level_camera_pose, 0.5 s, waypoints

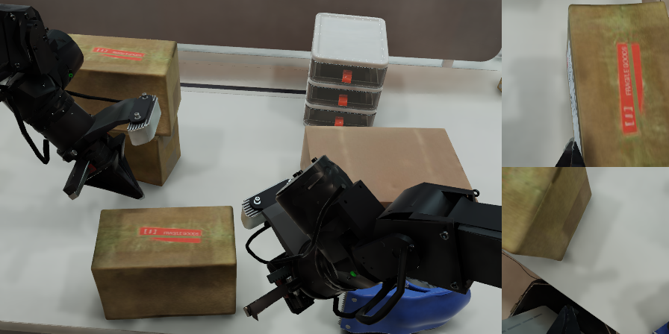R 52 510 345, -34 85 40, 81 5 59, 0. L -137 484 462, 60 79 -11, -3 -11 -99, 0. Camera 623, 2 69 73, 100 -3 0
R513628336466585540581505559000 L466621366560579489497489401000

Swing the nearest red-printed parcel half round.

R508624337463581546581504559000 L465622368561578485493487401000
